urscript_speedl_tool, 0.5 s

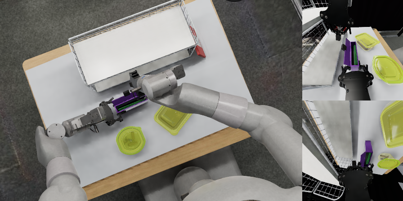R -61 1237 155, -33 93 12, 35 24 -91, 0. L -112 1310 73, 81 46 36, 41 0 -91, 28. Camera 1378, 0 100 8, 100 0 0

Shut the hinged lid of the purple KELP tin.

speedl(in_tool([0.000, 0.000, 0.000, 0.00, 0.00, 0.00]), a=5) # right
rq_move(255) # right
speedl(in_tool([0.000, 0.000, -0.001, 0.00, -0.01, 0.01]), a=5) # left
rq_move(255) # left
